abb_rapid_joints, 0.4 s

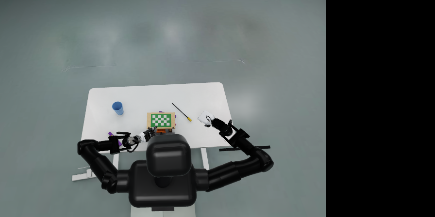R joints 88 -73 -14 104 -112 12 9, 389 -286 169, -10 14 -98, 81 59 0, 29, tips -45 122 184, -47 172 203, -49 123 148, -68 130 138, -88 137 128. L joints -59 38 3 -109 -56 23 -15, 375 39 147, 69 -70 17, 24 1 -97, 11, tips 36 116 189, 39 166 199, 43 125 148, 65 130 140, 85 134 133. Camera -90 -7 1309, 47 0 -88, -1 -100 0
T_ROB_R: MoveAbsJ [88.0,-73.3,-14.5,104.2,-112.4,12.1,9.2], vmax, fine, tool0;
T_ROB_R: g_MoveTo 29.0;
T_ROB_R: Set_thumb [-44.7,121.9,183.9];
T_ROB_R: Set_index [-47.0,172.1,203.0];
T_ROB_R: Set_middle [-49.2,123.4,148.5];
T_ROB_R: Set_ring [-68.3,130.0,137.7];
T_ROB_R: Set_little [-87.5,136.8,127.8];
T_ROB_L: MoveAbsJ [-59.4,37.5,3.4,-109.5,-55.9,23.4,-14.6], vmax, fine, tool0;
T_ROB_L: g_MoveTo 11.3;
T_ROB_L: Set_thumb [36.5,116.3,188.6];
T_ROB_L: Set_index [39.1,166.1,199.1];
T_ROB_L: Set_middle [43.3,125.0,147.7];
T_ROB_L: Set_ring [64.6,130.2,140.5];
T_ROB_L: Set_little [85.4,134.2,133.0];

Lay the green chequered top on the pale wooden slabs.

T_ROB_R: g_MoveTo 35.6;
T_ROB_R: Set_thumb [-44.6,122.6,183.6];
T_ROB_L: MoveAbsJ [-59.0,37.2,3.6,-109.0,-55.7,22.9,-14.5], vmax, fine, tool0;
T_ROB_L: g_MoveTo 0.0;
T_ROB_L: Set_thumb [36.4,116.2,188.7];
T_ROB_L: Set_index [39.1,166.2,199.1];
